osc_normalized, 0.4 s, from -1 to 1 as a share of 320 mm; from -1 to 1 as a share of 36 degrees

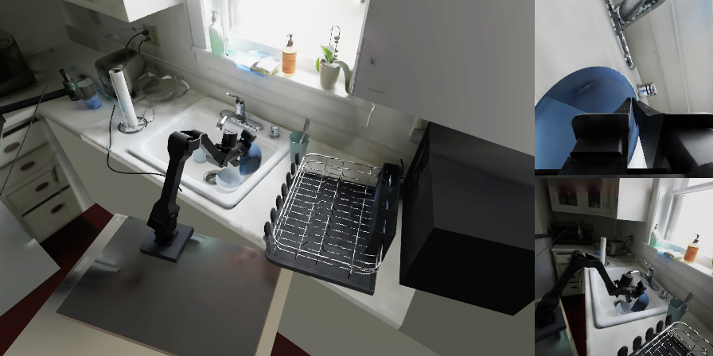R 538 -134 41, 91 -22 -35, 22 -44 87, 1. Camera -546 -543 1000, 67 20 -71, 29 -96 0

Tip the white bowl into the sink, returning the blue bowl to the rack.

[-0.009, -0.017, 0.008, 0.156, -0.038, -0.064, 1.00]
